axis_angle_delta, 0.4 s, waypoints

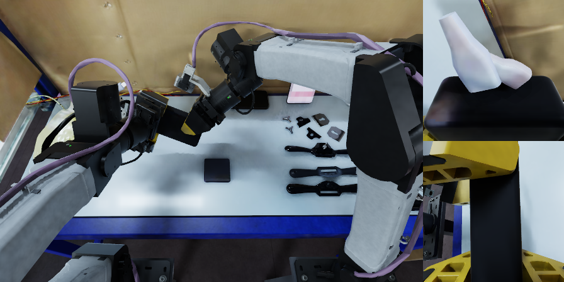R 302 97 124, -27 76 -58, 85 -9 -51, 29. L 316 165 136, 76 -33 -56, 45 -35 82, 66. Camera -20 46 562, 54 -1 -84, -1 -100 0

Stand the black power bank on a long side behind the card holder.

right position: 0.4 0.0 0.9; rotation: 0.10 -0.84 -0.54 1.8; gripper: 1.4
left position: 0.0 -0.1 0.2; rotation: 0.12 -0.47 -0.87 0.9; gripper: 5.1
